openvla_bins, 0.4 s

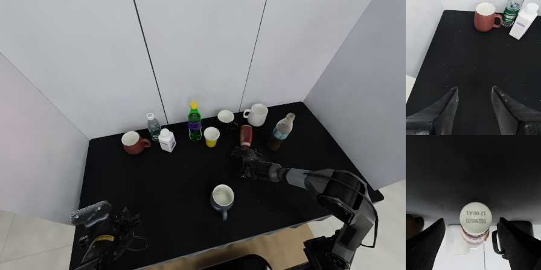R 206 76 830, 13 -19 97, -99 -13 10, 73. L -247 232 509, -25 -9 96, 93 -31 22, 45. Camera 758, 0 -57 -82

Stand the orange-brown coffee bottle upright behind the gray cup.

128 128 129 128 128 127 0 128 128 128 128 128 128 117
